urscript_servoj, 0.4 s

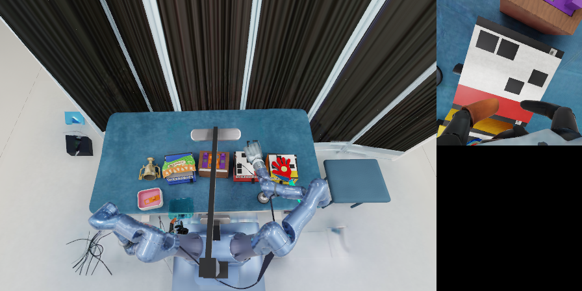R joints 44 -70 36 -117 -11 58 -85, 457 -183 186, 8 3 -100, 94 34 8, 25, tips 3 102 110, -8 124 134, -13 79 74, -29 84 66, -47 88 59. L joints -28 -80 33 -117 75 52 191, 149 215 56, 97 8 -23, -16 -48 -86, 44, tips -1 96 120, 14 137 136, 23 76 91, 36 81 75, 55 88 71. Camera -86 -26 1383, 46 1 -89, -1 -100 -2
servoj([0.7715, -1.2258, 0.6247, -2.0337, -0.1934, 1.0067, -1.4781]) # right
rq_move(193) # right
set_thumb([0.003, 0.102, 0.110]) # right
set_index([-0.008, 0.124, 0.134]) # right
set_middle([-0.013, 0.079, 0.074]) # right
set_ring([-0.029, 0.084, 0.066]) # right
set_little([-0.047, 0.088, 0.059]) # right
servoj([-0.4804, -1.3963, 0.5776, -2.0428, 1.3058, 0.9011, 3.3256]) # left
rq_move(148) # left
set_thumb([-0.001, 0.096, 0.120]) # left
set_index([0.014, 0.137, 0.136]) # left
set_middle([0.023, 0.076, 0.091]) # left
set_ring([0.036, 0.081, 0.075]) # left
set_little([0.055, 0.088, 0.071]) # left

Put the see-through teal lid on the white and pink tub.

rq_move(179) # right
set_thumb([0.003, 0.102, 0.109]) # right
servoj([-0.7210, -1.5229, 0.6465, -2.0039, 0.9323, 0.8747, 3.8219]) # left
rq_move(178) # left
set_thumb([-0.001, 0.099, 0.117]) # left
set_index([0.014, 0.132, 0.135]) # left
